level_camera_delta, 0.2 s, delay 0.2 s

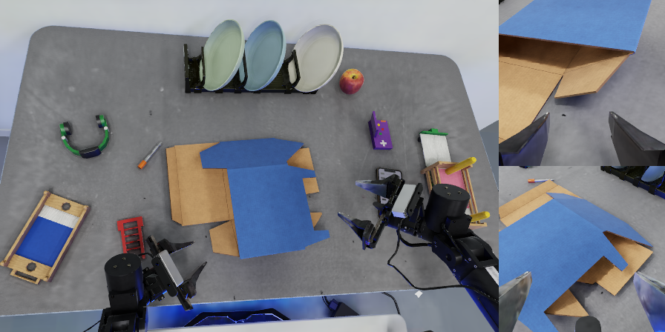R 350 683 202, -72 53 46, 58 9 81, 90. L 17 800 90, 70 46 54, 54 15 -83, 51. Camera 860, 16 92 36, 99 -17 0

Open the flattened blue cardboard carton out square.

R462527538502460479500 L520516521513520514499
